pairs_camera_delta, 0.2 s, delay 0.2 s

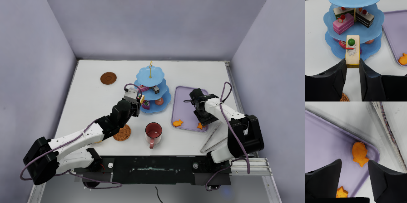R 294 109 971, 46 33 82, 30 82 -49, 54. L -79 9 880, 38 -58 72, 92 31 -23, 24. Camera 933, 2 -52 -86

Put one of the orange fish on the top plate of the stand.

R: position x=-1 y=+7 z=+1 rotation rx=-0.6 ry=+2.5 rz=-0.9 grip=+1 | L: position x=+3 y=-7 z=+1 rotation rx=+0.9 ry=+0.1 rz=+0.5 grip=-24
